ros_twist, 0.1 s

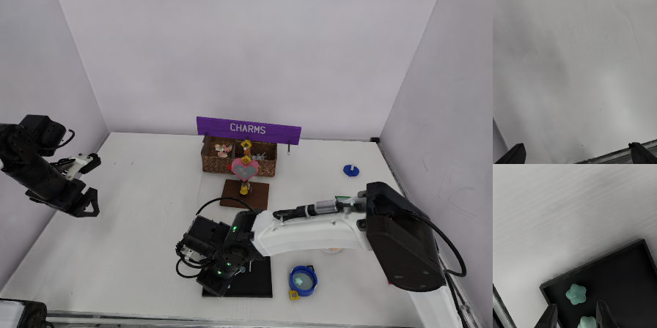R 149 61 41, 14 30 -95, 91 -42 0, 30. L 249 375 178, 24 -8 -97, -33 -94 0, 84. Camera -163 -11 691, 75 0 -67, 2 -100 2

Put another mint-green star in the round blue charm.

right_twist: {linear: {x: 0.004, y: -0.001, z: -0.017}, angular: {x: 0.00, y: 0.00, z: 0.00}}
right_gripper: {position: 0.030}
left_twist: {linear: {x: 0.000, y: 0.000, z: 0.000}, angular: {x: 0.00, y: 0.00, z: 0.00}}
left_gripper: {position: 0.084}
